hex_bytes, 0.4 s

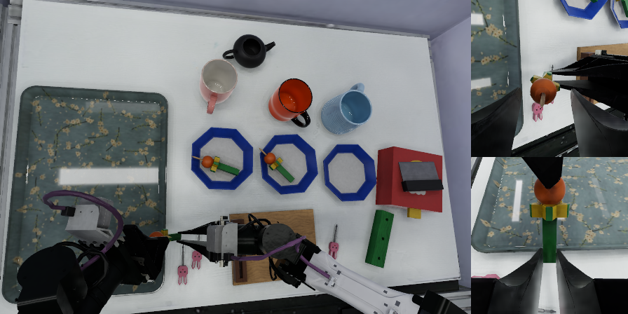R 26 630 -69, -99 15 2, 2 1 100, 13. L -36 571 -64, 43 66 62, 82 -57 4, 51. Camera 708, 21 97 15, 98 -21 0

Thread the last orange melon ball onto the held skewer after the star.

800800800800800800FFF7FD7F664C8007F47FF5D5
